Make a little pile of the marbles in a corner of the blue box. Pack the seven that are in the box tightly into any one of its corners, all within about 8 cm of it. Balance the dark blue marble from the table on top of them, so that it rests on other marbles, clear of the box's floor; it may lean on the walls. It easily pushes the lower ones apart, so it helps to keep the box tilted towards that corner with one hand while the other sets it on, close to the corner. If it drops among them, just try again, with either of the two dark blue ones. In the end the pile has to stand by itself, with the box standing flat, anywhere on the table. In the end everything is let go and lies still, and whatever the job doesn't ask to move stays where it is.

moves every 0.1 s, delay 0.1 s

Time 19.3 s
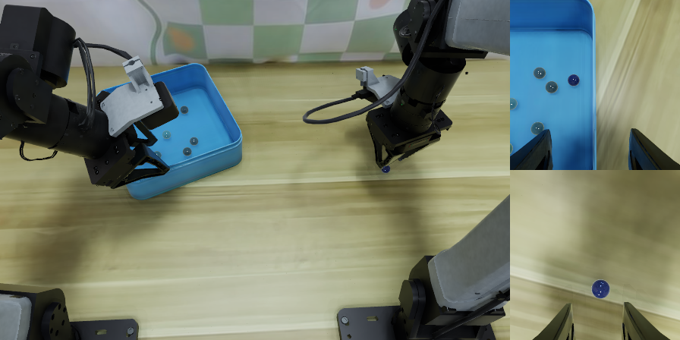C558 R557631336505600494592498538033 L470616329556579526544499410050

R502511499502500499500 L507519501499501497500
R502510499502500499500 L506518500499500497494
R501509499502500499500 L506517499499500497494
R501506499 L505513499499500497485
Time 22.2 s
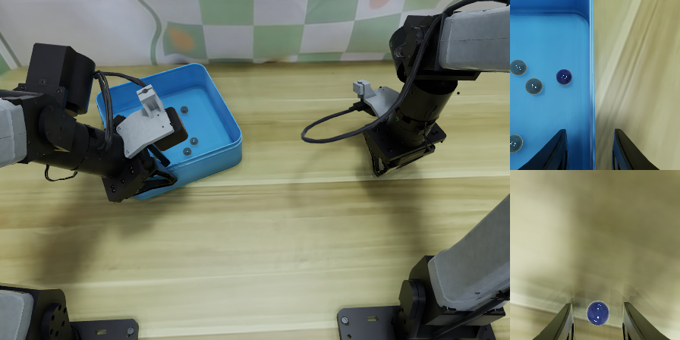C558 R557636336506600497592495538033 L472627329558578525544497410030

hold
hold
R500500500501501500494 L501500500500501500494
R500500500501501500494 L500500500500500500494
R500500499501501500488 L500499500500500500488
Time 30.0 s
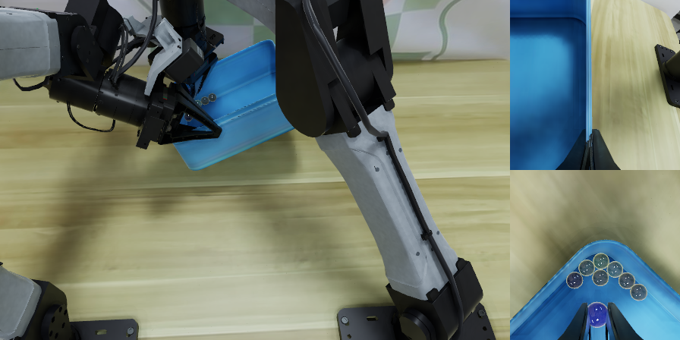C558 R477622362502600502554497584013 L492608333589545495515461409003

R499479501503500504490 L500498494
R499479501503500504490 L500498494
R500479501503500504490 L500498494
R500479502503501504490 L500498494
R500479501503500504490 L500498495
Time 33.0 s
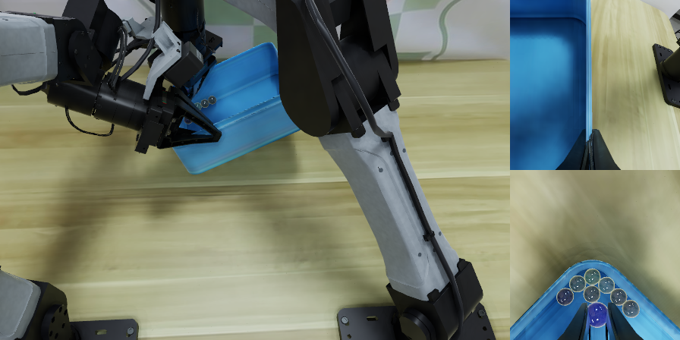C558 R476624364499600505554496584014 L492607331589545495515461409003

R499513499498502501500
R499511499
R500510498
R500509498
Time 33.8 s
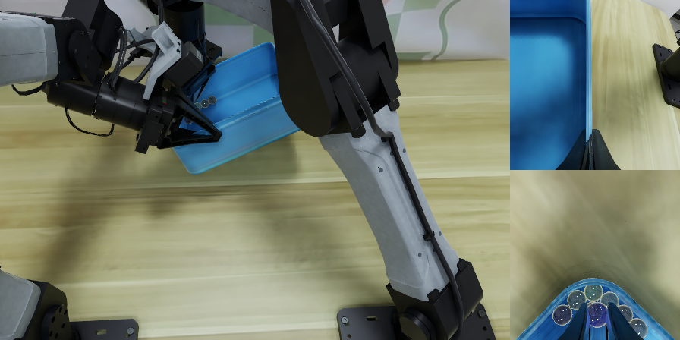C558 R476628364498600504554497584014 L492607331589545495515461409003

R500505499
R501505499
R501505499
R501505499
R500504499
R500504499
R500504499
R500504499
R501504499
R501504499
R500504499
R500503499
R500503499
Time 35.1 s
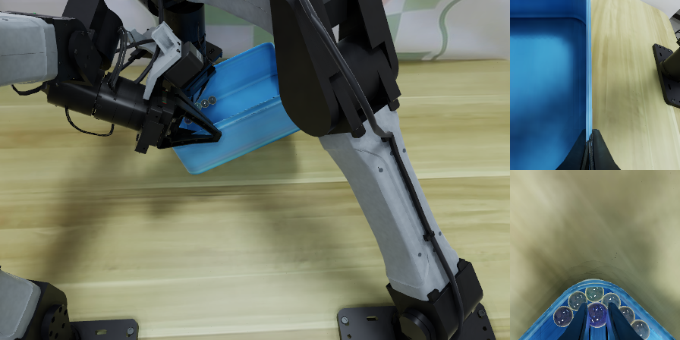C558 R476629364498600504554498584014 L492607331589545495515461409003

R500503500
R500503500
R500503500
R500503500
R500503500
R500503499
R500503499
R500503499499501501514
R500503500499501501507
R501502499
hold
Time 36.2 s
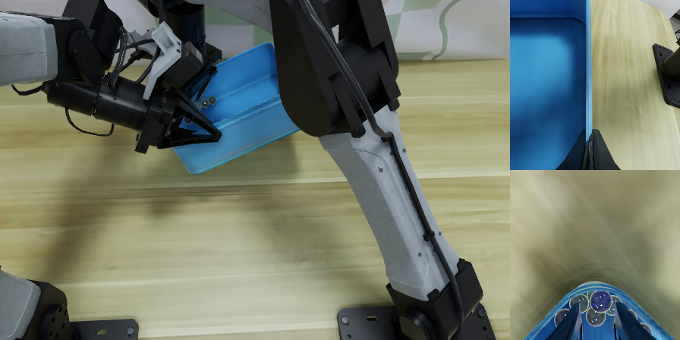C558 R475629363498600504555498584021 L492607331589545495515461409003

hold
hold
hold
R500497500
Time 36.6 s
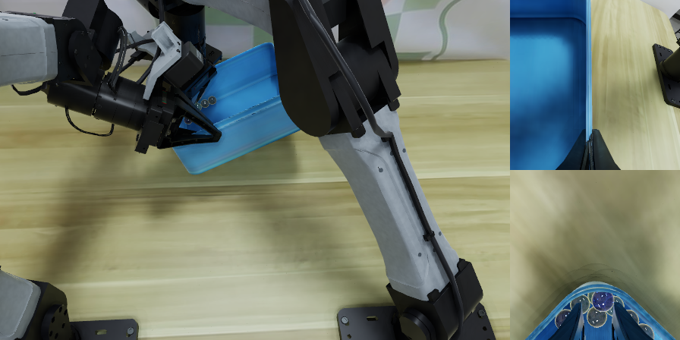C558 R475630363498600503555499584021 L492607331589545495515461409003

R499494501
R498484502
R496474505
R494461509503500502500 L501501499
R495458509 L501502499501500501500
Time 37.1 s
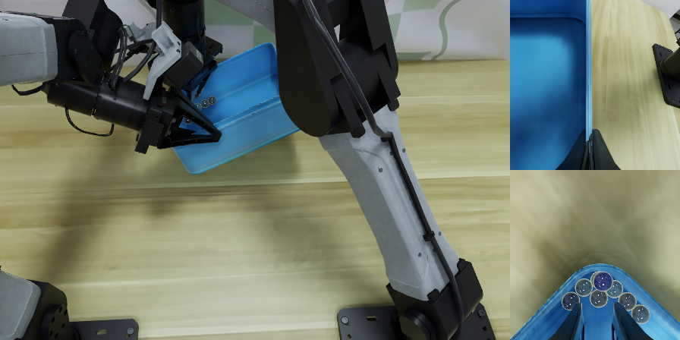C558 R476623363498600502555499584021 L492607331589545495515461409003

R506461507504495506500 L504505497502500503500
R515464506506491511500 L506508497504500506500
R532469500507487514507 L508513496505499510500
R542463496509484518507 L509517496506498513500
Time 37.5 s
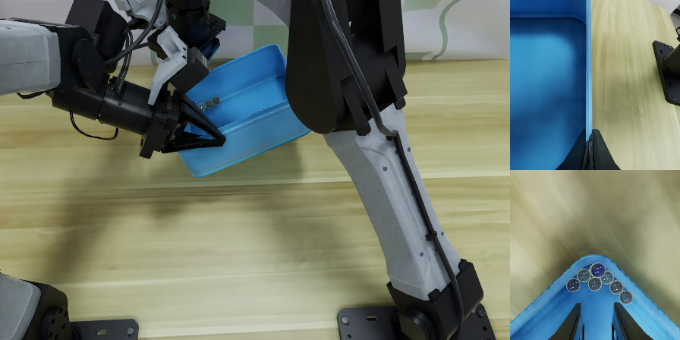C558 R478615364492600504552500585022 L493608329588546495514464408003

R545469491510482519513 L508522496506497515500
R543481488509480518510 L507526497506497517500
R538493486507480515512 L506528498506496518500
R532499486506481514508 L505528500508495518500
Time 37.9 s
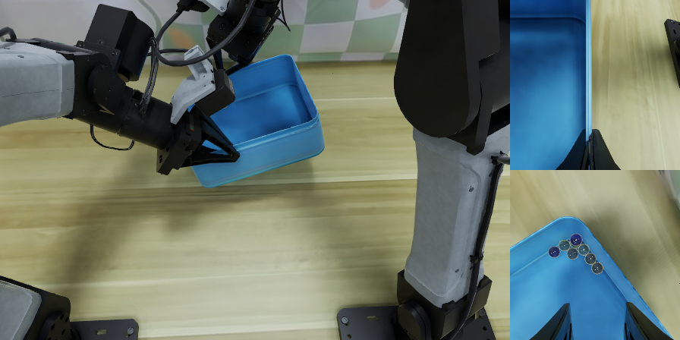C558 R494608363472595513542500591038 L498613326583556497515473405003

R524498489506483513508 L503527502509495518500
R519495491507485512505 L501527504509494517500
R511493494506487510505 L500526506508494516500
R507492495505490508500 L498524506508494516500
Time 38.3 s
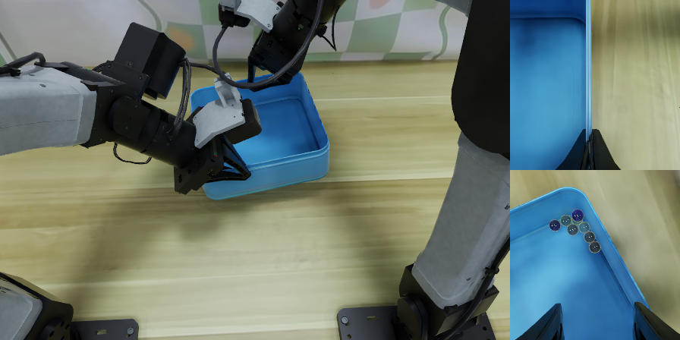C558 R504610360460591512531501595048 L501620323574567502516484403003

R502492497505492506500 L497522507507493514500
R501491497504494504500 L496521507506493513500
R500490499504496503500 L495518508505493511500
R500491499503497502500 L494516508504494510500
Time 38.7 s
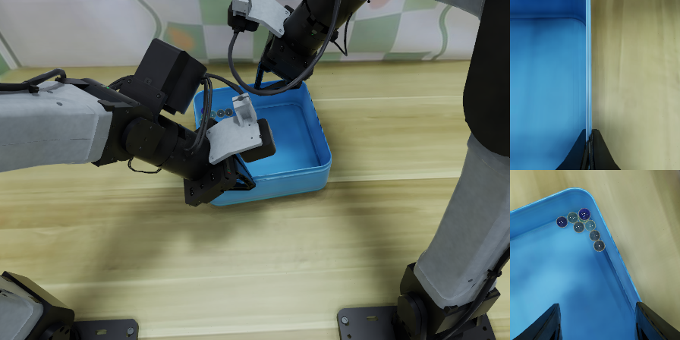C558 R506610359456589511525500597050 L503624322567574506518492402003

R501492500503498502500 L494514509504494509500
R501492500503499502500 L495512509503494508500
R501492500502499502500 L495511509503495507500
R501491500502499501500 L494510509502495506500
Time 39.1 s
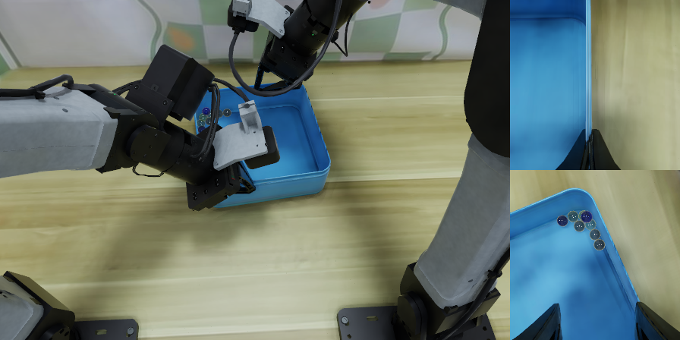C558 R505610359455589511524500597050 L503626322564576509519495402003

R501491500503499501500 L494510509502495505500
R501491501503499501500 L494509509502495505500
R501491500502499501500 L494509509501495505500
R501491500502499501500 L494509509501495505500
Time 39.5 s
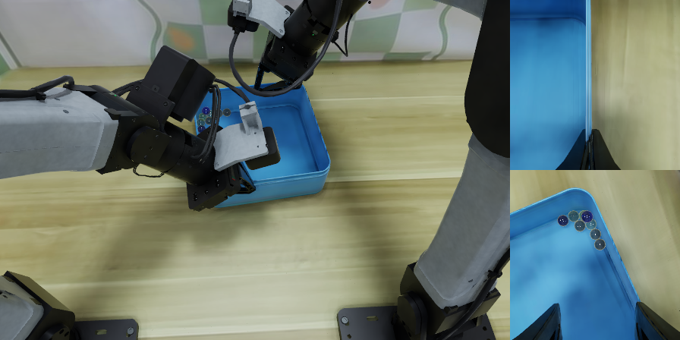C558 R505610359455589511524500597050 L503626322564576509519496402003

R501491500503499501500 L495509509501495505500
R501491501503499501500 L494509509501495505500
R501492500 L494509509501495505500
R501492500 L495509509501495505500
R501492500 L495509508501495505500
R501492500 L494509508501495505500
R501492500 L494509509501495505504
R501493500 L495509509501495505500
R501495501 L494509508501495505500
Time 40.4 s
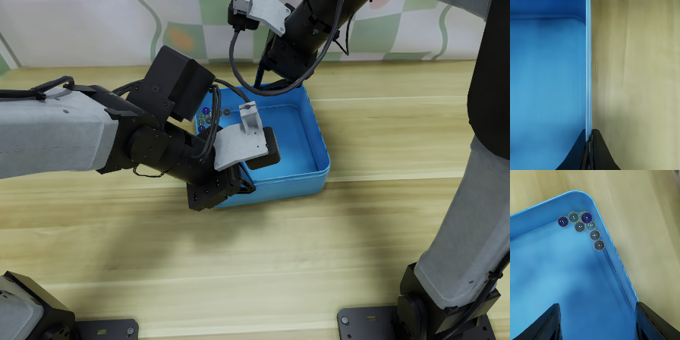C558 R505609359455588512524499597050 L503626322564576509519496402003

R501496500 L494509509501495505500
R501496501 L495509509501495505500
R501496501 L494509508501495505500
R501496500 L495509508501495505500
R501496500 L495509509501495505500
R501496500 L494509509501495505500
R501497500 L494509509501495505500
R501497500 L495509509501495505500
R500497500 L495509509501495505500
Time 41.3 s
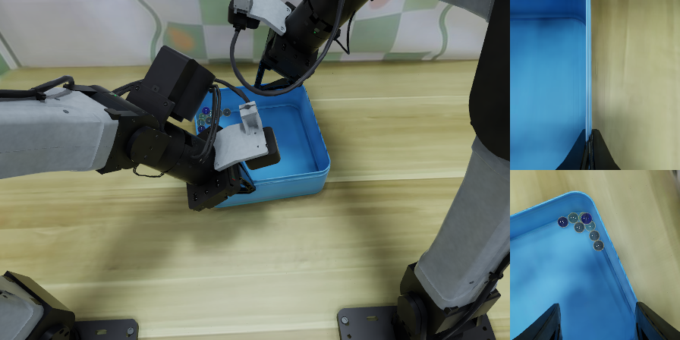C558 R506609359454588513523498597050 L503626322564576509519496402003

R500498500 L494509509501495505500
L494509509501495505500
L495509509501495505500
L495509509501495505500
L495509508501495505500
L494509509501495505500
L494509509501495505500
L495509508501495505500
L495509509501495505500
L494509509501495505500
L497504504501498503520
L500500500500500500519
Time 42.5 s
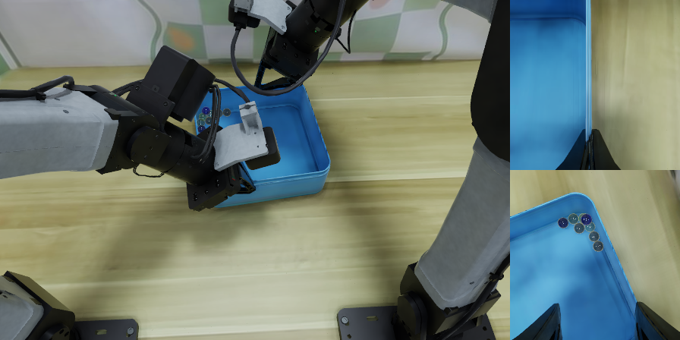C558 R506608359454588513523498597050 L503626322564576509519496402010

L501497500501500499511
L500495502502499499500
L499487504506498498500
L499478506509498497500
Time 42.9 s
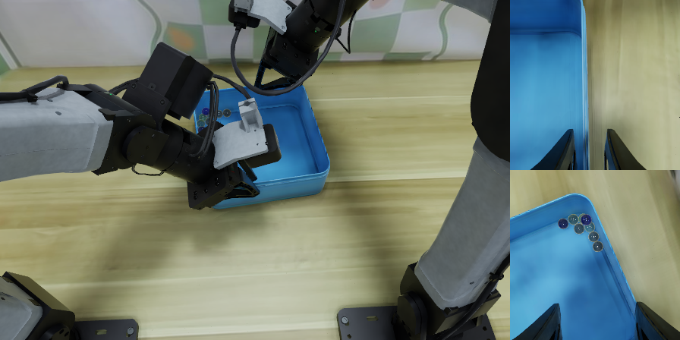C558 R506608359454588513523498597050 L504622322568573510517498401021

L497469504511497496505
L495466501511497496505
L489470493508497498516
L486475488505497500514
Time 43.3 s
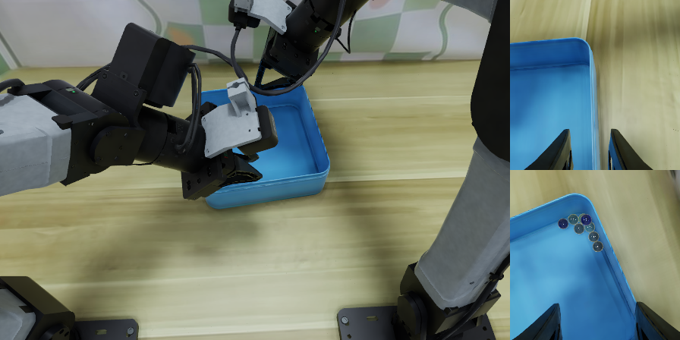C558 R506608359454588513523498597050 L504610321573565518516508402029

L482487482500497503522
L480496479497496505516
L481504481494496507507
L482509484493496508500
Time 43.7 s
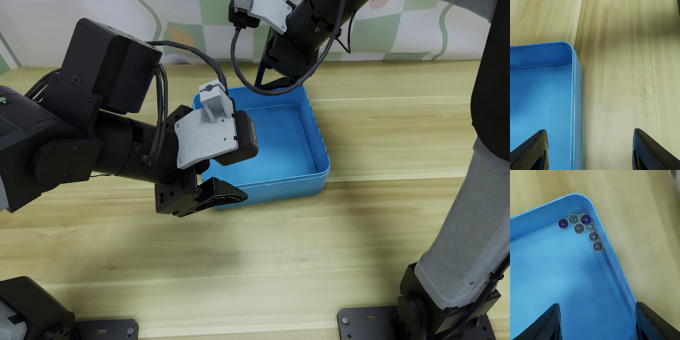C558 R506608359454588513523498597050 L498603313574565518516509402055

L487512492494496507500
L492509499497496505500
L495508503498496505500
L495509503498496505500
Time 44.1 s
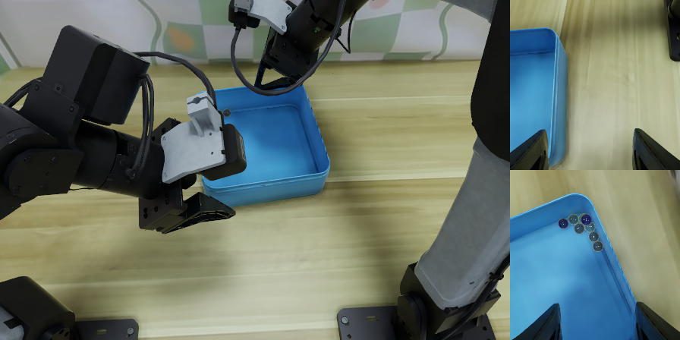C558 R506608359454588513523498597050 L495603308572568515516505401055

L495509504498496505500
L495509505498496505500
L496509505498496505500
L496508506499496504500
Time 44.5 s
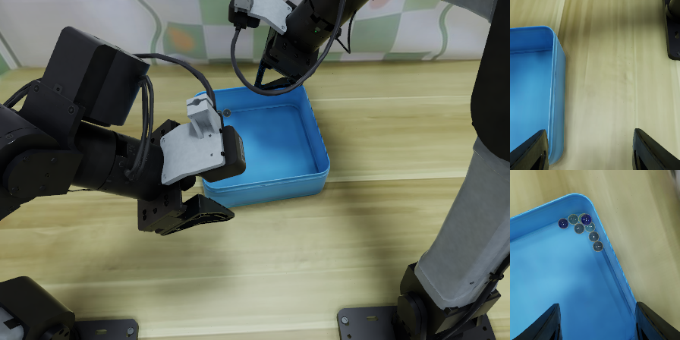C558 R506608359454588513523498597050 L495603308572568514516504401055

L496508506499496504500
L496508505498496504500
L496509505498496504500
L496508505498496504500
L496509506499496504500
L496509506499496504500
L496509506499496504500
L496509506498496505500
L496509505498496505500
L496508506499496504500
L496508506499496504500
L496508505499496504500
L496508505499496504500
L496508505499496504500
L496508505499496504500
L496508505499496504500
L496508505498497504500
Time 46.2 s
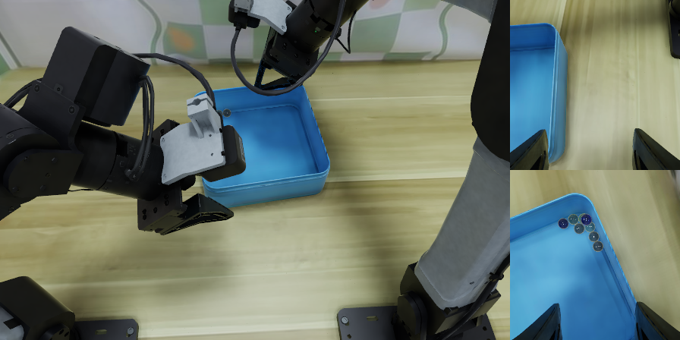C558 R506608359454588513523498597050 L495604308571569515516505401055

done
